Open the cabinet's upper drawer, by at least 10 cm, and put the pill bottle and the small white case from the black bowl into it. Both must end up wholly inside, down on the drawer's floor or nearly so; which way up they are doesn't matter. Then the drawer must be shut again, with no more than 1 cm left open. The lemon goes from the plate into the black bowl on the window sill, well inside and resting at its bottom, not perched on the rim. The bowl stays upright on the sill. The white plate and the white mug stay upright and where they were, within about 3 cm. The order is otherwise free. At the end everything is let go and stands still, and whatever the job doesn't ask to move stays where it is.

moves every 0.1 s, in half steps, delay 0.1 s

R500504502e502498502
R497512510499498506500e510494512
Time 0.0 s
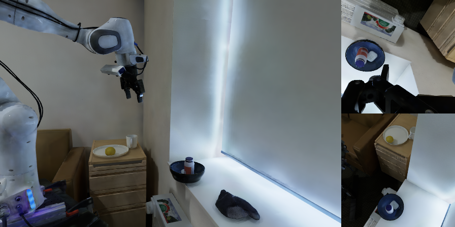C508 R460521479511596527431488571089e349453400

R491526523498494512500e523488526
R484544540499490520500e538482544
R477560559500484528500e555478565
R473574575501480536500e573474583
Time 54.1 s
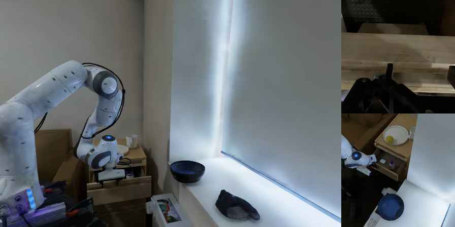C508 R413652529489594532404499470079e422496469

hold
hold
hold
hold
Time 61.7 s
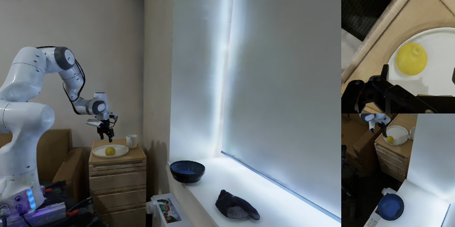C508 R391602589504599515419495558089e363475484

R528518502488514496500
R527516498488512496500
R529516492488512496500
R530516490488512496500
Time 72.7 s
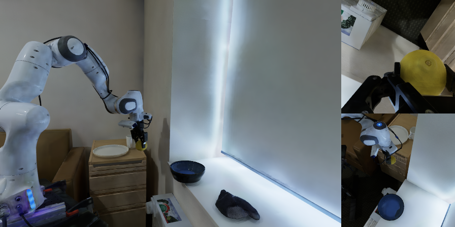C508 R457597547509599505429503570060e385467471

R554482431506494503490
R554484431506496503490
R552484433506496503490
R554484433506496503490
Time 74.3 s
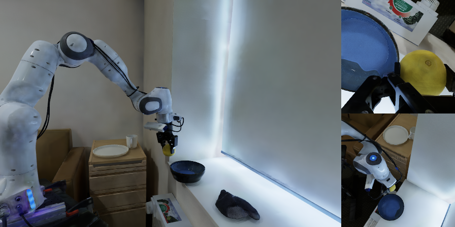C508 R501591509510599507429502570060e401468460

R570498452504494503490
R569498454504494503490
R571506456506496503490
R571514456506494503490
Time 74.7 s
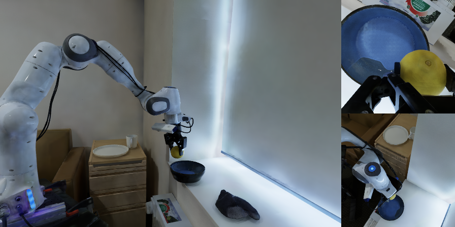C508 R512591499511599507429503570060e407470458

R567520459506494503490
R553546471505494505490
R541566484505494505490
R529578496506494503490
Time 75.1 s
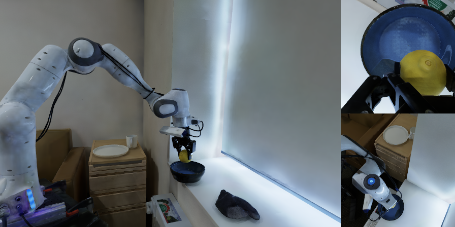C508 R521594491510599507429502570060e413475457

R520562505506494503490
R517554509504494499490
R514544512507494497490
R510538512507496497490
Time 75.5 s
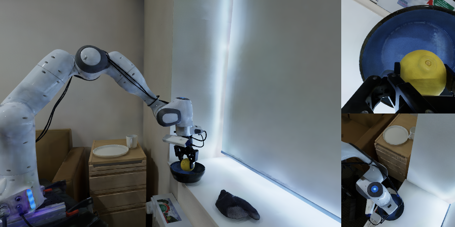C508 R523604490508599507429501570060e418481459

R509534509507496497490
R509528507507496497490
R509524507507496497490
R509520507506496499490
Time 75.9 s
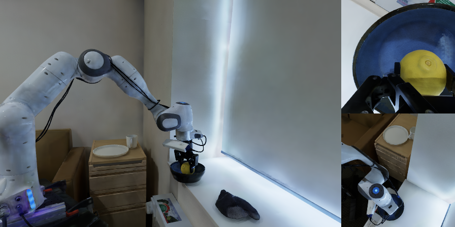C508 R523610490508599507429501570060e420484460

R509518507506496499490
R509518507507496497490
R507516507507494497490
R507512505505494497490
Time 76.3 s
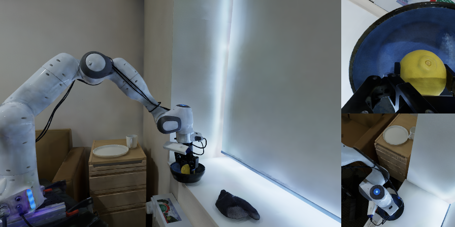C508 R523613491508599507429501570060e421486460

R505506505505496497490
R507502505507496497529
R505504505505496497529
R505504505505496497529
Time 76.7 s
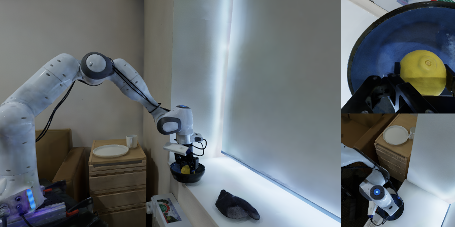C508 R524613491508599507429501570064e421486460

R505504505504496499521
R501504504504496499512
R502504502
hold
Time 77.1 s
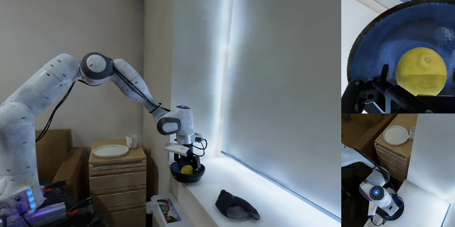C508 R524613491509599509428500569089e422486460

hold
hold
R495452495
R489406490
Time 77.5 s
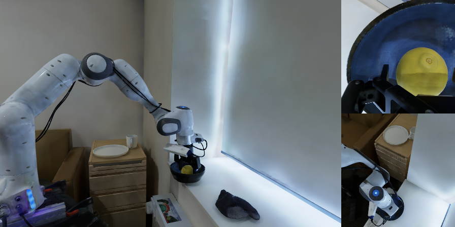C508 R525614491509599510427500568089e421486460

R484362486
R471334478
R458324470495500505500
R446326466495502507500
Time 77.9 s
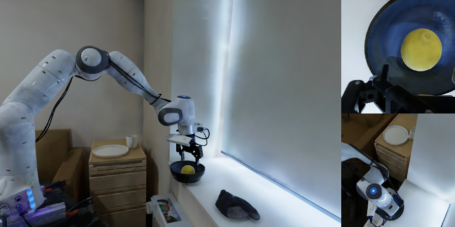C508 R527597492512599512426500568089e418480457

R446380468495504507500
R451434473493506507500
R457480476493506507500
R463502478491506507500
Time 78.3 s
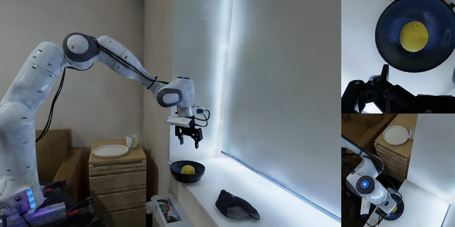C508 R525578490511598514425499567089e411470452

R468506481491506505500
R472500482491506505500
R478496487493506503500
R483490491
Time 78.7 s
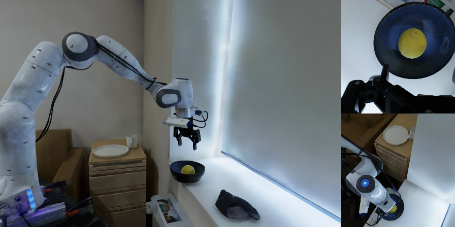C508 R523580489510599511426500568089e410470452

R489490494
R495492495
R498496498
hold
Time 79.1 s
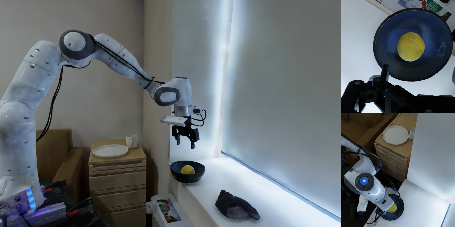C508 R521579488509599509427500569089e409468452

R502504500
R502504502
R504504503
R504502503
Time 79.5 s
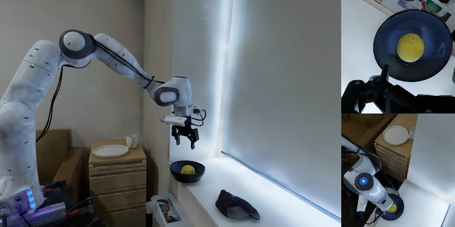C508 R520579487509599509428500569089e408468452

R504502503
R504502503
R504502503
R504502503
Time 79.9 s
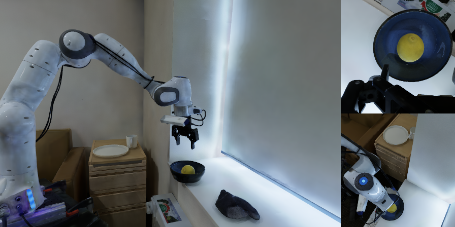C508 R520579487509599509427500569089e408468452

R504502503
R504502503
R504502503
R504502503
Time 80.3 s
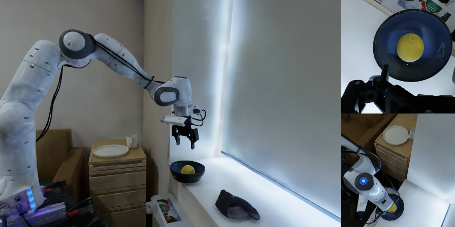C508 R520579488509599509427500569089e408468452

R504502501
R504502501
R504502501
R506502501
R506502501
R506500501
done
